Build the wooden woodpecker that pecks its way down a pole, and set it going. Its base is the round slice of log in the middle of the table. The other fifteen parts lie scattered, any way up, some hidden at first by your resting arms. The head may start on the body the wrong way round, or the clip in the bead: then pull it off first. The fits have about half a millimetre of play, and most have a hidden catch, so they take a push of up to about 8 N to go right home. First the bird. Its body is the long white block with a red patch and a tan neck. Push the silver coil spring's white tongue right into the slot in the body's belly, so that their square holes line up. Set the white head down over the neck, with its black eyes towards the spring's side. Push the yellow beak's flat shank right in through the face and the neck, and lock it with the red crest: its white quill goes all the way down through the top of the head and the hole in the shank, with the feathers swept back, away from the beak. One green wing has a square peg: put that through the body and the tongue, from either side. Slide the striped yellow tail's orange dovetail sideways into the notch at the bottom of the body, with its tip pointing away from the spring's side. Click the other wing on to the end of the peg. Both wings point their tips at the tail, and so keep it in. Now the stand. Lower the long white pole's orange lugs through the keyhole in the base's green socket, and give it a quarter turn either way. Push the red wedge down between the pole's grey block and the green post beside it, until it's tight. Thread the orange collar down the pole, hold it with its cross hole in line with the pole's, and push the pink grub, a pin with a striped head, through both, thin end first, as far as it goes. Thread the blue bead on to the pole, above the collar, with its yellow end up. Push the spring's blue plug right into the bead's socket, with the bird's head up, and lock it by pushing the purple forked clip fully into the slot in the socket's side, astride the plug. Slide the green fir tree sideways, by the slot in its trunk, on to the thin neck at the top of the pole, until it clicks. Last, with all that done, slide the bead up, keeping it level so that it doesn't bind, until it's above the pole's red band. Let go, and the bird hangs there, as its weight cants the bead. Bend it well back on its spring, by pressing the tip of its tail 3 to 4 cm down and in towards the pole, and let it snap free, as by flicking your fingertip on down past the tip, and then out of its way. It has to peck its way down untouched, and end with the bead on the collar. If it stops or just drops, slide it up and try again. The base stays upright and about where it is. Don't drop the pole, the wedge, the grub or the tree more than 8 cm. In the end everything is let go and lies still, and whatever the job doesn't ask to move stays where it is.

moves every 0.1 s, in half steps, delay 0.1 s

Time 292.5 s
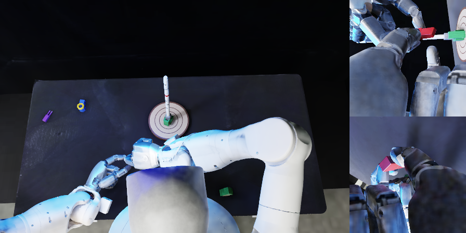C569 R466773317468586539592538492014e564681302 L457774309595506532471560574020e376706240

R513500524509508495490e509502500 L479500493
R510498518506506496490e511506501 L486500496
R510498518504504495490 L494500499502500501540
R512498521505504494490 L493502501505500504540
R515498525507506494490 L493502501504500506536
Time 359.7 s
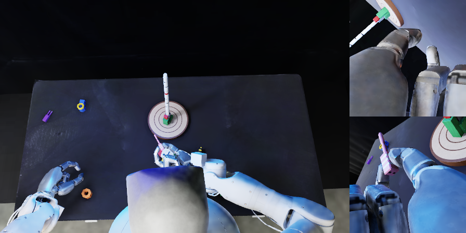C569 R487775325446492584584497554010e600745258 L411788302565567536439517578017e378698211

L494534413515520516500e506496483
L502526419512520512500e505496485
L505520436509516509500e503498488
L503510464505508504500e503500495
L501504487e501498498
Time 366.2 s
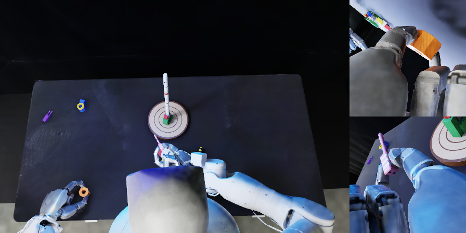C569 R487775326446492584584497554010e600745258 L414798287563571532456499590031e378702211

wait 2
L499496517e498502508
L494478566504494500490e492502527
L492448628510490498490e487500553
L500414678512488497490e484494578
L514376709513486495490e486484597
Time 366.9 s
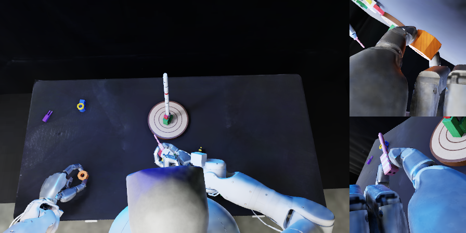C569 R487775326446492584584497554010e600745258 L412790307562568538451496587031e377701219

L539336718513488491490e494468609
L570302708512492488490e504448616
L603280677508498488490e515428615
L628256638506502492490e528410601
L650264586501506494490e540398585
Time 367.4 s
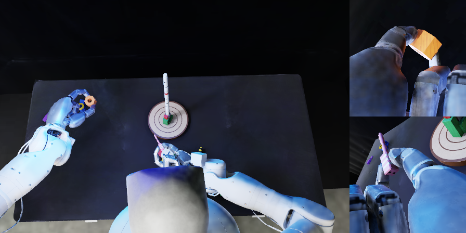C569 R487775326446492584584497554010e600745258 L430739360564558550443493582031e378688247

L661284539496510498490e551392565
L660316496494512504490e556396546
L645354467494512508490e556406526
L620394454493510510490e551420513
L589430455494508508490e540442503
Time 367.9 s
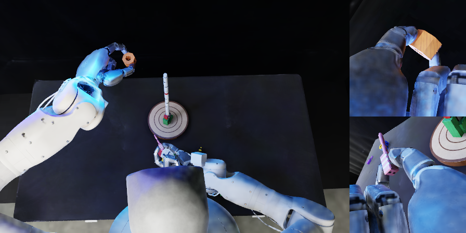C569 R487775326446492584584497554010e600745258 L470689364567561541450497586031e390663261

L551462471497506505490e524466500
L518488490e509488500
hold
hold
hold
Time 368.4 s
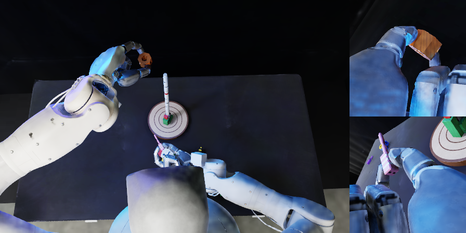C569 R487775326446492584584497554010e600745258 L479682359567564538453497588031e396656263

hold
L525544514494502504490e522496528
L571632533486510511490e561498579
L580652528485514513490e570508587
L541578508492508507490e535508543
L509514500
hold
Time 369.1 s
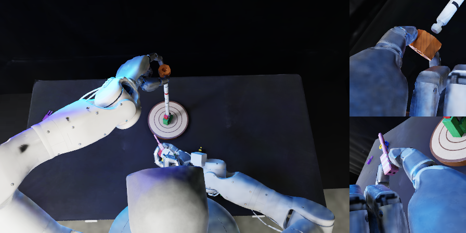C569 R487775326446492584584497554010e599745258 L491705364564572528459501591031e406656275

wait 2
R501490507499504502493e499502497
R504462524495510506493e498504495
R510430540491514511493e498506490
R519406546489516515493e498508486
R527396541486516516493e497510483
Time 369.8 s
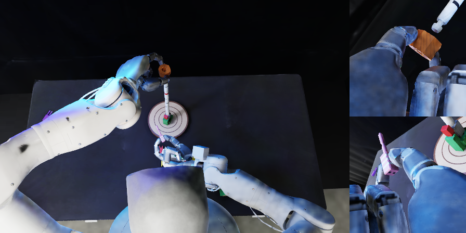C569 R489763332454493588588505547010e599746257 L491705364564571528459501591031e406656275

R533396533488514517493e498510481
R532406521492510514493e499508484
R528426511493504510493e499506488
R518456504495502506493e500504491
R506484501e499502497
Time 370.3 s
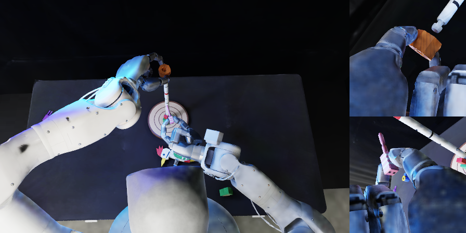C569 R497739339463496593591520537010e599748253 L491705364564571528459501591031e406656275

hold
hold
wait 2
R502490505498502504493e490508498
R510462518492508514493e468528492
R524438529481514527493e442546482
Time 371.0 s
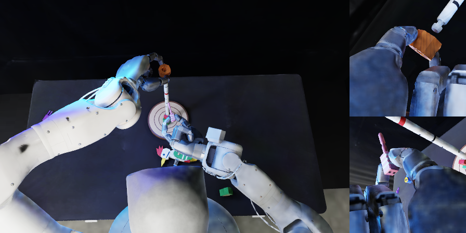C569 R498736340465497594591524535010e596750252 L491705364564571528459501591031e406656275

R543432531475516535493e425554472
R559442525473514534493e420550468
R561462517478512529493e429538467
R542482508486508520493e454522476
R516496503494502508493e483508490
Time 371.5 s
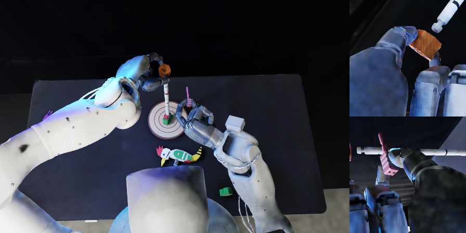C569 R511722346476509597583554515010e580761245 L491705364564571528459501591031e406656275

hold
hold
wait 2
L500504500
L502506501
L502508501
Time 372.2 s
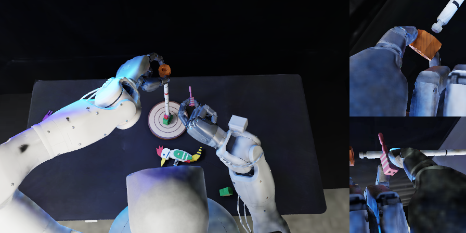C569 R512721346476510597582556514010e578762244 L491705364564571528459501591031e406656275

L499506502e518478495
L499506502e520474494
L502504501
L502506501
L502506501
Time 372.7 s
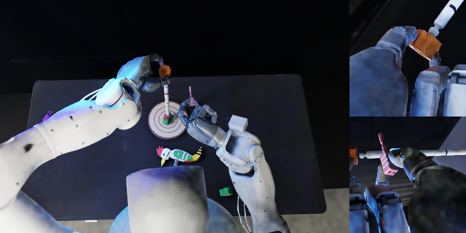C569 R512721346476510597582556514010e578762244 L492707364564571528459501591031e409653274

hold
Le508490497
Le508490497
hold
hold
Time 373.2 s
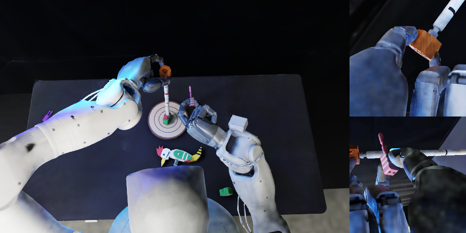C569 R512721346476510597582556514010e578762244 L492707364564571528459501591031e410652274

hold
hold
hold
hold
hold
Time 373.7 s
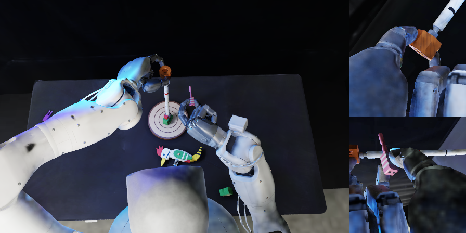C569 R512721346476510597582556514010e578762244 L492707364564571528459501591031e410652274

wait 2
L500504500
L500506500
L501506498
L501506498e510490498
L500506500e512488499
L500504500
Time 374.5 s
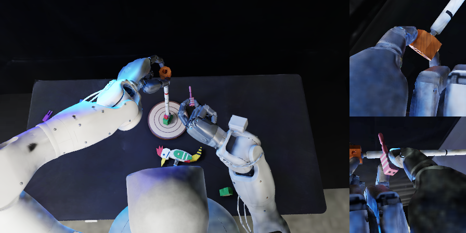C569 R512721346476510597582556514010e578762244 L492709364564571528459501591031e411652274

hold
hold
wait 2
L500508500
L500516500499500497490
L501522498
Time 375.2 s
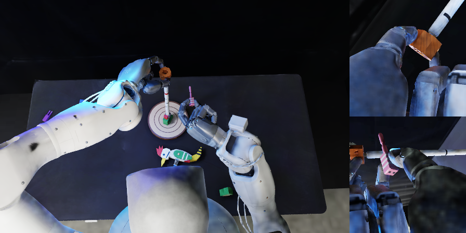C569 R512721346476510597582556514010e578762244 L492710364564571528459501591031e411652275

L500524500
L500524500
L500526500
L500528500
L500528500
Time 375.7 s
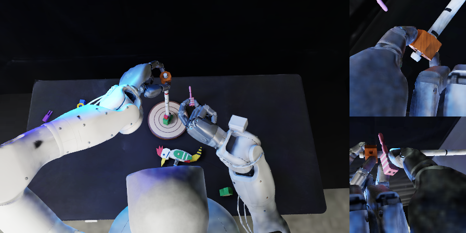C569 R512721346476510597582556514010e578762244 L492717364565571528459502591031e412654277

L498528499e511500509
L499524497e512498508
L501522498
L500526500
L500528500
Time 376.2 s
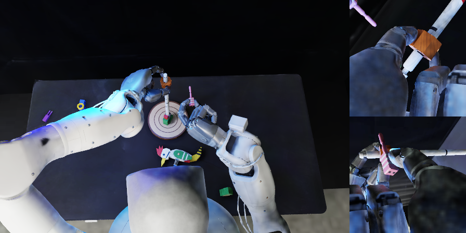C569 R512721346476510597582556514010e578762244 L492724364565571528459502591031e413655280

L500528500
L500528500
L500520500
L500520500
L500526500
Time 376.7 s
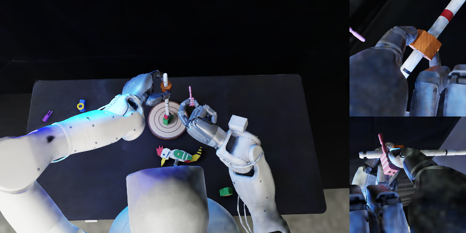C569 R512721346476510597582556514010e578762244 L492731364565571528459502591031e414658283

L500528500
L500528500
L501528498
L501522498
L502522501
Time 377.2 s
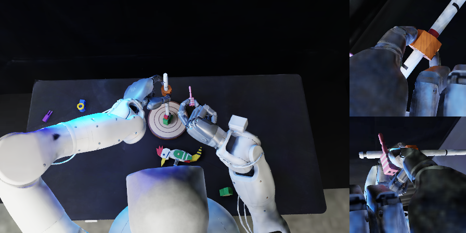C569 R512721346476510597582556514010e578762244 L492738364565571528459502591031e415662286

L500526500
L500528500
L500526500
L500528500
L500522500
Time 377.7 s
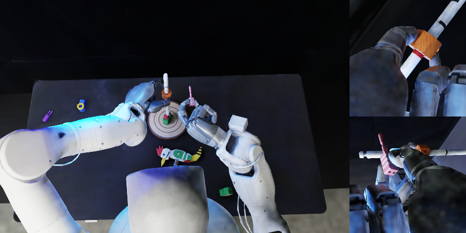C569 R512721346476510597582556514010e578762244 L492745364565571528459502591031e416666288

L500522500
L500526500e496524509
L500528500e494528508
L500528500
L500526500
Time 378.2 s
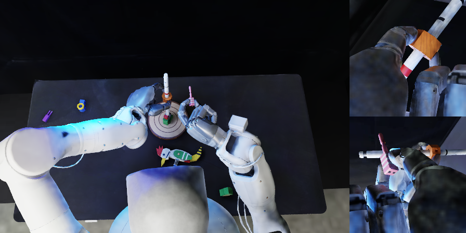C569 R512721346476510597582556514010e578762244 L492752363565571528459502591031e416671291

L500520500
L500522500
L500526500
L501528498
L501528498
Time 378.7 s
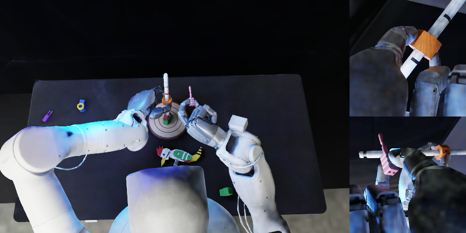C569 R512721346476510597582556514010e578762244 L492758363565571528459502591031e417676293

L500528500e495530506
L502520501e492526503
L500522500
L500526500
L501526498
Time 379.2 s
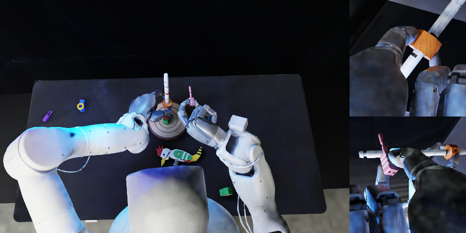C569 R512721346476510597582556514010e578762244 L491765363565571528459502591031e417682294

L501524498
L502522501
L502518501
L503514499e492522498
L503514499e490524498
